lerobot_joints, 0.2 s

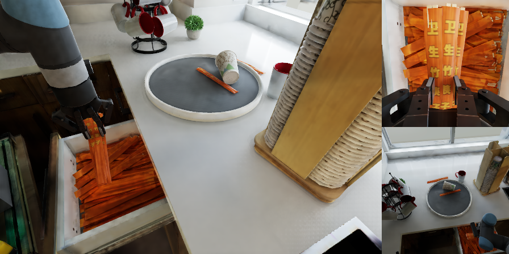R joints -220 -97 147 -139 -90 -118, 316 -90 49, 0 0 -100, 98 -22 0, 22. Camera 284 -514 405, 47 55 -69, 77 -63 2
{"j1.pos": -220.0, "j2.pos": -97.5, "j3.pos": 146.8, "j4.pos": -139.5, "j5.pos": -89.9, "j6.pos": -117.5, "grip.pos": 26}

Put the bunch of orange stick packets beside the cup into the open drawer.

{"j1.pos": -220.0, "j2.pos": -92.0, "j3.pos": 147.7, "j4.pos": -145.6, "j5.pos": -89.9, "j6.pos": -117.6, "grip.pos": 0}
